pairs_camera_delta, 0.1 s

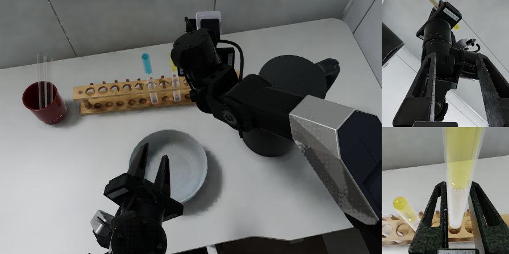R 23 -171 682, -7 -64 77, 100 -7 3, 16. L -56 45 511, 8 -76 64, -69 -51 -52, 35. Camera 756, 0 -44 -90

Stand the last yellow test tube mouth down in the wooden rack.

R: position x=+0 y=+4 z=+11 rotation rx=-0.2 ry=+0.3 rz=+0.5 grip=-14 | L: position x=+0 y=+0 z=+0 grip=+1
